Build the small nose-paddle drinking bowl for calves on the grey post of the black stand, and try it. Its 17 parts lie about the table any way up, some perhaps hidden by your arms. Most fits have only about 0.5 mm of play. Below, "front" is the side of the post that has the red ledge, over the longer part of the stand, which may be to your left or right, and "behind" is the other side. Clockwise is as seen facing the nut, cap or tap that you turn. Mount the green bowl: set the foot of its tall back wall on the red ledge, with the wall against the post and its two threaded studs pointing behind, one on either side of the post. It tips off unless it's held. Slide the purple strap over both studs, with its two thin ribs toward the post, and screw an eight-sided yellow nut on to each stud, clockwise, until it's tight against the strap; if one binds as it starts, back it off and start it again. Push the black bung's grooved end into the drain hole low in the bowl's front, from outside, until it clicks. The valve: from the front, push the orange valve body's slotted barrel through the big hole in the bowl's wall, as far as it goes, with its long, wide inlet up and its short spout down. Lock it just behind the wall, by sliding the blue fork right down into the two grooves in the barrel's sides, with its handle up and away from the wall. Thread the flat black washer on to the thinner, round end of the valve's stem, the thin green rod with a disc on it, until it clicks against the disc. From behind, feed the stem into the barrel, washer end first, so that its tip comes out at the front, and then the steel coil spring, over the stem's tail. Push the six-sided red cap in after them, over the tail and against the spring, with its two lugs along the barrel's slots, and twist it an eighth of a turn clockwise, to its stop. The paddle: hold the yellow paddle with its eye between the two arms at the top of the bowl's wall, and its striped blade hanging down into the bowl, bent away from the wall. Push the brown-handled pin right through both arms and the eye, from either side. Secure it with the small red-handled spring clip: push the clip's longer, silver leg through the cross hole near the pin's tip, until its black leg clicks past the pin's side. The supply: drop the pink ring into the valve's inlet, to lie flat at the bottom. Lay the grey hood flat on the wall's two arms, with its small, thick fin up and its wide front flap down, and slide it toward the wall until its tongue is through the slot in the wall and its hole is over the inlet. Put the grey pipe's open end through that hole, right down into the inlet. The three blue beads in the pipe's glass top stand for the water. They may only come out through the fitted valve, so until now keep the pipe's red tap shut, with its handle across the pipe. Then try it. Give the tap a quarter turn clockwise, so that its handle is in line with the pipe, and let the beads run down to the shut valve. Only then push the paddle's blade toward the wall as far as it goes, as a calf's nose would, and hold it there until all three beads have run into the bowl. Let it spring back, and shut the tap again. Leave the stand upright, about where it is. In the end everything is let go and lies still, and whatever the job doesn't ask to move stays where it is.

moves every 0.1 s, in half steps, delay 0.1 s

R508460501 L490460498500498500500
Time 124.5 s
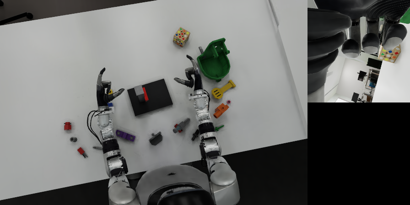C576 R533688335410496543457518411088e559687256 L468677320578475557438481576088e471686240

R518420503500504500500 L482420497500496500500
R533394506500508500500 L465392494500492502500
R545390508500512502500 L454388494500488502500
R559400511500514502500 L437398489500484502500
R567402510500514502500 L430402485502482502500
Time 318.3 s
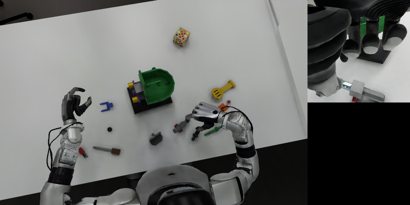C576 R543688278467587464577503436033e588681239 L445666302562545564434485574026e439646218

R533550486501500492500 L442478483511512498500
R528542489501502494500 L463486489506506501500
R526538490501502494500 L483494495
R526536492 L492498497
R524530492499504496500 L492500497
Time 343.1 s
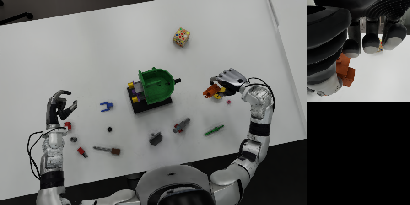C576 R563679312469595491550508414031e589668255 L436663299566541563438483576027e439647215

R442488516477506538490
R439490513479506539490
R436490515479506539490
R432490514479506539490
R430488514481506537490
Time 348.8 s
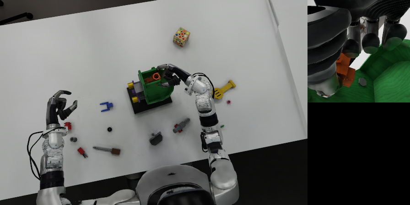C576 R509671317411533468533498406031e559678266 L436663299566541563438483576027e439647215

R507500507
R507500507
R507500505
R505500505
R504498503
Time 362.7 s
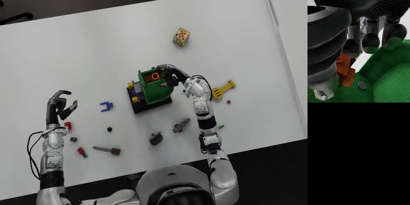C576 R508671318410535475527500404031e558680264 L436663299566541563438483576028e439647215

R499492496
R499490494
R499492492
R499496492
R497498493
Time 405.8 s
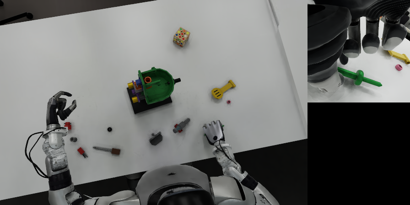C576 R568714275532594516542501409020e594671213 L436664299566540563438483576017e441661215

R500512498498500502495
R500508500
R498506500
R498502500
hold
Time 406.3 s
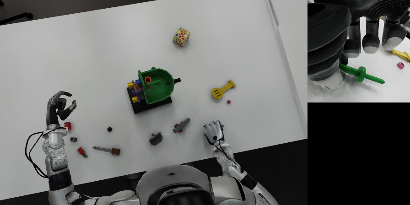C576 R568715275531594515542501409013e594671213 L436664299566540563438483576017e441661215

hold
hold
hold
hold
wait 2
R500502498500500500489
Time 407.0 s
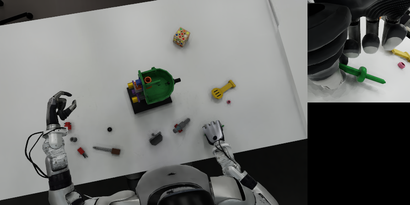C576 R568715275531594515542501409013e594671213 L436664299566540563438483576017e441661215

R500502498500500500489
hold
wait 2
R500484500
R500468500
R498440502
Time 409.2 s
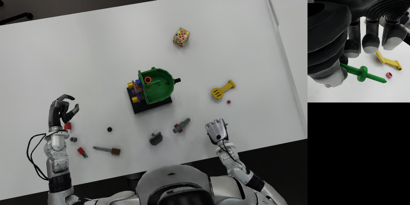C576 R568704275531594515542501409007e597666214 L438669296564550558441484579018e441660213

L538562468476518532506
L536562468476518532505
L536564468476516532506
L534566468476516532505
L534568468476514534500
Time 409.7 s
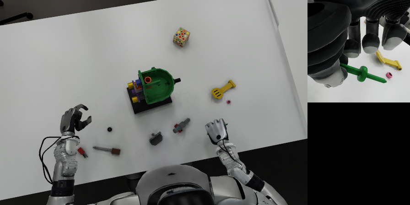C576 R568704275531594515542501409007e597666214 L446683289555575537456488589024e441656209

L533568465476516534500
L521546475484510521500
L518542479484508520500
L518542481484508520500
L520544479484508521500
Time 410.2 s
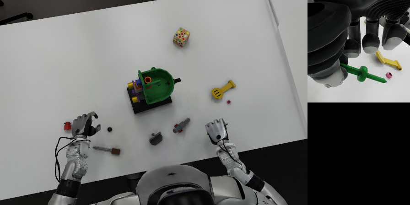C576 R568704275531594515542501409007e597666214 L452694283542588521467494594025e440654209

L511530484489506514500
L511526486490504510500
L510524488492504511500
L510522490492504511500
L510522490492504509500
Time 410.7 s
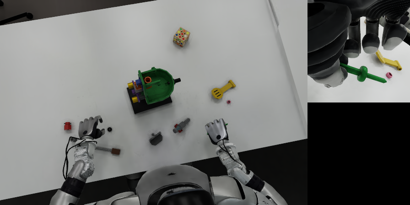C576 R568704275531594515542501409007e597666214 L454701280533594511472498596025e440655210

L510520492493504507500
L510518492495504507500
L510518492495504507500
L512516492495504505500
L509512496
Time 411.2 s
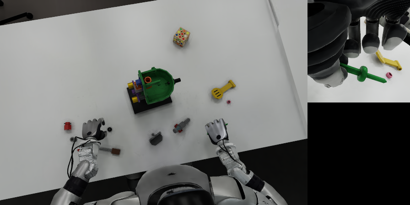C576 R568704275531594515542501409007e597666214 L456704278527596506475501597025e440656211

L507508497
L504504499
L504502501
L504502501
L504502501
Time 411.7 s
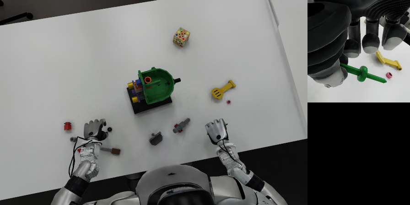C576 R568704275531594515542501409007e597666214 L457705277527596505476502597025e440656212

hold
hold
hold
hold
L504516501
L506534503
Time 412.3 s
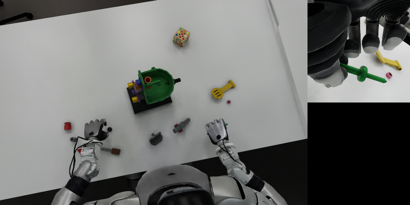C576 R568704275531594515542501409007e597666214 L457706277527596505476502597025e440657212

L504538503
L500534500
L500528500
L500524500
L500518500500500502493
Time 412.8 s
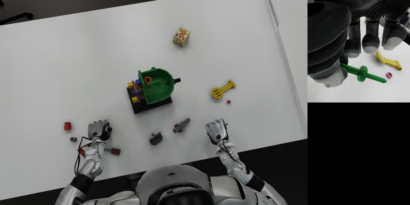C576 R568704275531594515542501409007e597666214 L459712278527596504475502597025e441662213

L500512500500500502493
L498506502
L498504500
L498504498
L498504498
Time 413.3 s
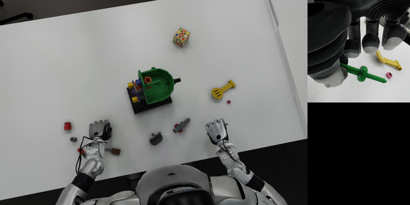C576 R568704275531594515542501409007e597666214 L459714278526596505476502597023e442663213

L498504498
L498504498
L498504498
L498504498
L498504498
L498504498
L498504498500498500486
L498504498500498500486
L500502498500498500492
L500502498500500500493
L500502498500500500493
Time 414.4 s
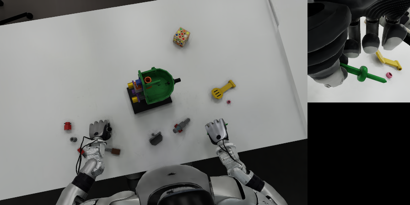C576 R568704275531594515542501409007e597666214 L459714278526596505476502597017e442663213

L500486498
L498470498
L502444498
L502426500
L502446500
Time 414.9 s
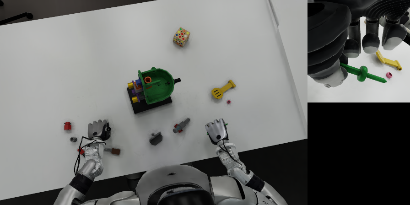C576 R568704275531594515542501409007e597666214 L459708278526597505476502597017e441660213

L504474501
L502492500
L498496500
L498496502
L498496502
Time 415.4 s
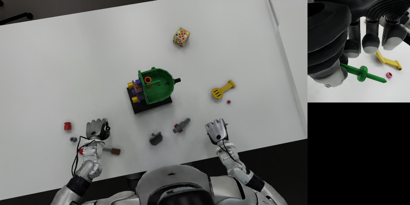C576 R568704275531594515542501409007e597666214 L459704278526596505476502597017e440657212

L498496502
L498496502
hold
hold
hold
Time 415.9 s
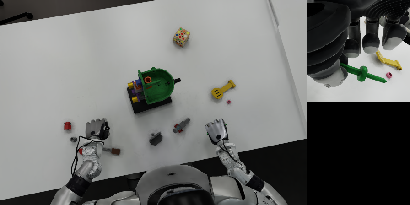C576 R568704275531594515542501409007e598665214 L459703278526596505476502597017e440656212

hold
R498490500498498510496 L520478504505504493490
R496484499494496521496 L542456506509508483490
R494476501493494529496 L556442506512512478490
R493472505494494533496 L560442505514514476490
R491470504496494534496 L562442505514514476490
R495472505496496532496e501484486 L560444505514512476490
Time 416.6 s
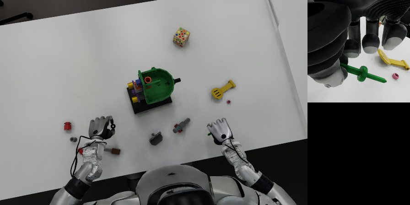C576 R567701274515598511544503410007e600658214 L468693279538592510481497598017e440655212

R495472505496496532496e499492486 L560444503514512476490
R495472503494494533496 L563446501517514475490
R498476502493496529496 L555452500514512476490
R497474504494496531496 L555452498515512474490
R497470504494496535496 L562450497517514473490
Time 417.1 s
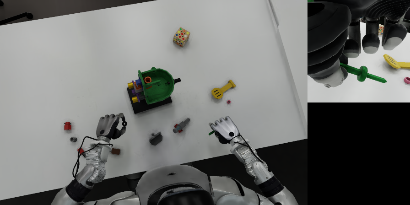C576 R565696274491599506546510412007e600655211 L480681280555582515490489599017e440656212

R500474502494496531496 L551458497514512478490
R498472502494496533496 L552460495514512476490
R496470501493494537496 L556458494515514472490
R500474502493496529496 L548468494512512478490
R500472502492498533496 L548468492514512478490
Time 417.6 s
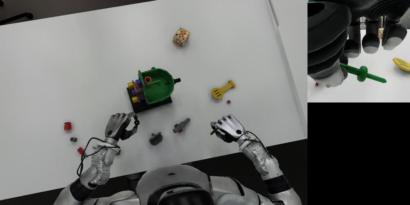C576 R564691273467594499547516413007e600653212 L492671279570569518497478597017e441661215

R497466504493496539496 L557466490515514472490
R497462504490496545496 L568464484517520464490
R496460501489494547496 L570464482515520460490
R496460501489494549496e503510517 L566470483515520462490
R496460501489496549496e503512519 L562472483515520464490
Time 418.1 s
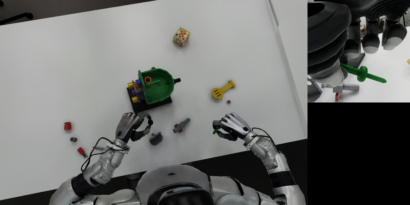C576 R562684273443581490546522414007e601653215 L505662277585550518502463593017e441659220

R496462501489496551496 L558476484517520464490
R496464499487496548496 L553474485521520465490
R498460502489494549496 L549476487520518467490
R498460500489496549496 L547478486520518467490
R500460502489496549496 L545480488522520467490
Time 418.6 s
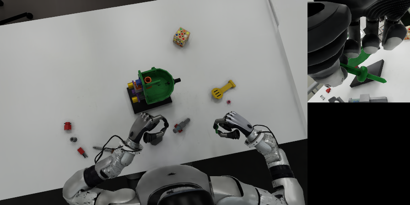C576 R560677273420556480542530414007e602655220 L516655274597523510503450586017e445669226

R498460502489496549496 L543482487522520467490
R500460502489496549496 L541482487522520467490
R500462502489496549496 L539482487522520467490
R500462502489496549496 L535484488522520467490
R499462504489496549496 L530486489522522467490
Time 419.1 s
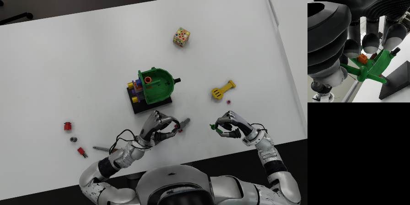C576 R558669272407523472535536414007e602658223 L525650273600497499499436576017e454679232

R498462502489496547496 L526486490522522467490
R498462502489494547496 L522484492523522465490
R498464502488494547496 L519484495521522465490
R498464502487494548496 L514486499521522465490
R496464501488494547496 L509492497514516478490
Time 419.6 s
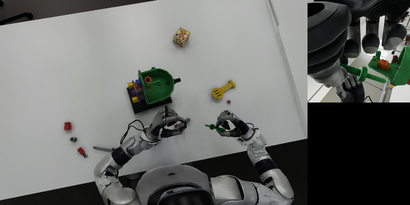C576 R556661272407488466527540412007e600663224 L529647273595474484491425565017e463684238

R496462501489494547496 L505498495506510489490
R496464501489492547496 L504498491503506496490
R496464499489492547496 L506498491
R496464499488492547496 L506496491
R494464499488492547496 L508496491
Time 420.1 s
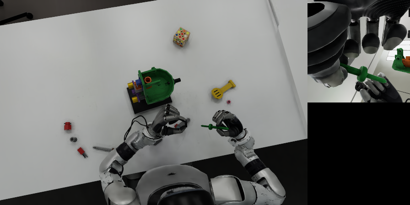C576 R555653271419454464518540410007e598669224 L529646273592468478488423562017e467684241

R494464501488492547496 L505498493
R494464501488492545496 L503498494
R494466499488492545496 L503498496
R492466499490492545496
R486470498491492541496
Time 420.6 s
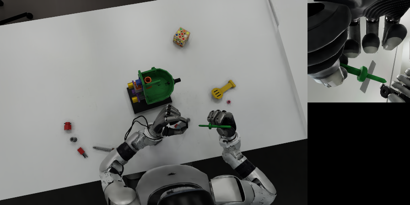C576 R554645272442426466509536407007e594675224 L529646273592468477489423562017e467684241

R482478499492494531496
R481486494496494520496
R480494496498496510496
R480498496
R480500496
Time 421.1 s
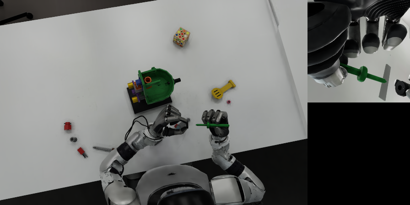C576 R551642272459414469505532405007e589681225 L530646273592468477489422562017e468684241

R478502496
R478502496
R484502497
R490502498
R496500499
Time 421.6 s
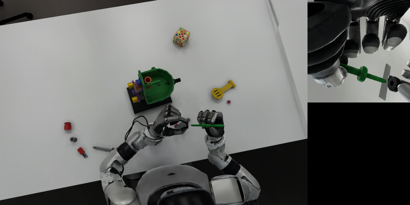C576 R548642272459414469505532405007e587683226 L530646273592468477489422562017e468684241

hold
hold
hold
hold
hold
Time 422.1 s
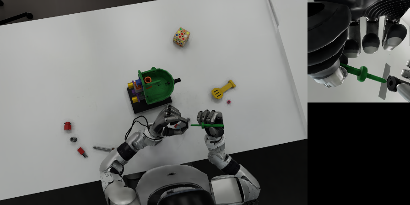C576 R548642272459414469505532405007e587683226 L530646273592468477489422562017e468684241

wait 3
R498498500498500498496
R496498501495500495496
R494498501495498495496
R492498501495498495496
R494498501
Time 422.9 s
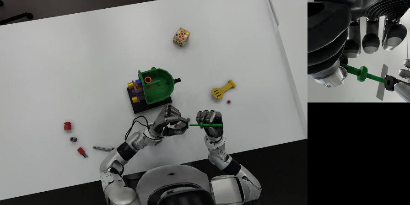C576 R547642272457415470506530405007e587683226 L530646273592468477489422562017e468684241

R494500499
R494500499
R494500499
R494500501
R494500501
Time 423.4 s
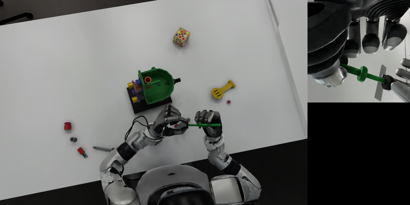C576 R546642272456415471507529405007e587683226 L530646273592468477489422562017e468684241

R492502501
R492502501
R492502501
R496502499
hold
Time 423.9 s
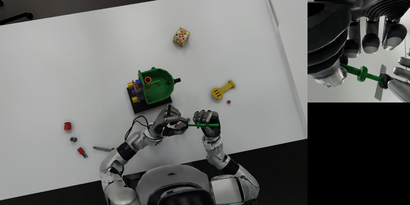C576 R544642272456415471507529405007e586684226 L529646273592468477488422562017e468684241

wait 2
R494502501
R487502502
R484502501
R484502501
R484502501
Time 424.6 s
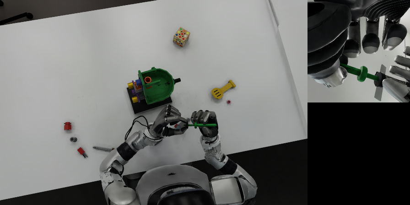C576 R542643272456415471507529404007e585685227 L529646273592468477488422562017e468684241

R484502501
R484502501
R484504501
R480504500
R478506500
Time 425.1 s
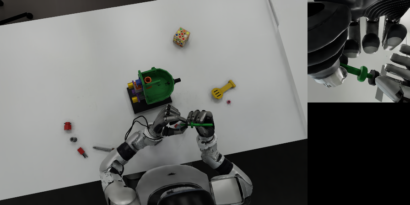C576 R540643272457414471505529405007e582687228 L529645273592467478487423562017e468684241

R480506500499496496496 L502502498
R492502501
R492502501
R492502499
R492502499
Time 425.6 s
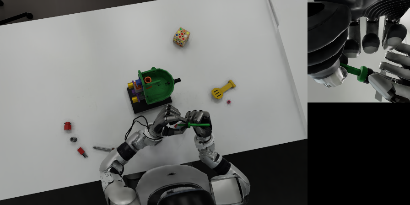C576 R538643272457414471506529404007e580688228 L529646273592467477487423562017e468684241

R494500499
R494500499
R496500499
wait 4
L502502498500500502520
L500502498500500502520
L502500498500500500512
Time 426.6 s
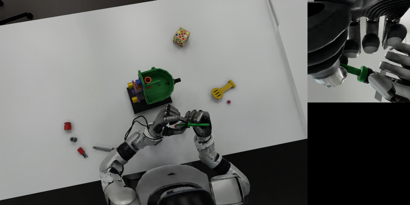C576 R537644272456415471508528404007e580688228 L530646272592469477489422562022e467684241

R510496500501504504496 L493494503
R510496502 L493496505
R508498501 L495498503
R506498501 L495500503
R504500503
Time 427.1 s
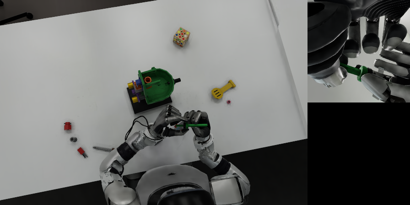C576 R537644272456415471508529405007e580688228 L530646272592468477489422562028e468684241

hold
hold
hold
L484504501
L471506501
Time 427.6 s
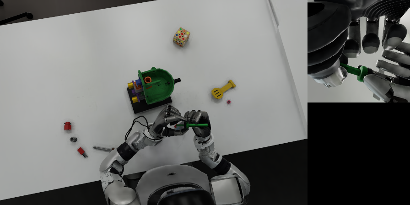C576 R537643272456415471508529405007e581688228 L529646272592468477488422562028e467684241

L465504500
L478500500
L480500500
L482502501
L479504502
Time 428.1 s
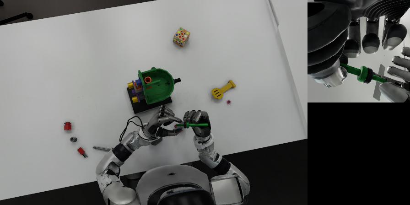C576 R537644272456415471507529404007e580688228 L524647272592468477488422561028e464683239

L481502503
L481502503
L482502501
L484502501
L489500502
